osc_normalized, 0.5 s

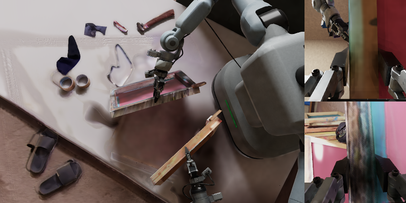R 412 -180 324, 49 72 -50, -1 -57 -82, 32. L 353 98 357, -8 -98 -16, -8 17 -98, 34. Camera 507 61 1455, -7 -21 -98, -95 32 0

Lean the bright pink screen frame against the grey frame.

[0.017, 0.309, 0.127, 0.235, 0.026, 0.282, 1.00, 0.164, -0.373, -0.032, 0.127, 0.045, -0.010, 1.00]
